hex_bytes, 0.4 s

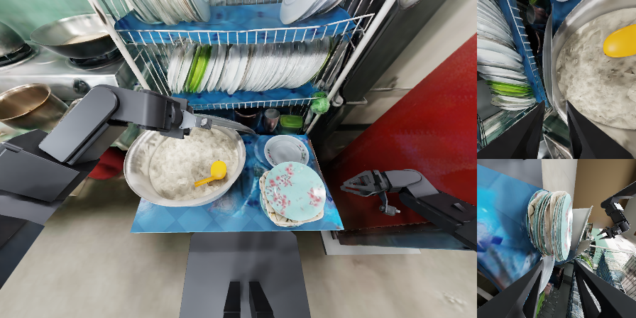R 396 508 175, -93 36 1, -36 -93 -1, 48. L -157 335 329, 14 79 60, -19 61 -77, 33. Base. Camera 654, 0 87 50, 100 0 0

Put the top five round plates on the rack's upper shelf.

80080080080080080084E800800800800800800A9087880C803
